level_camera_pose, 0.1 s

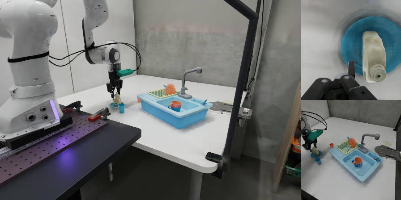R -232 379 1145, 0 100 0, -46 -1 -89, 59. Camera 454, 0 34 94, 100 0 0
R442595536500600500454499411059

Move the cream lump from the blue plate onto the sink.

R443596537500600499454500411060
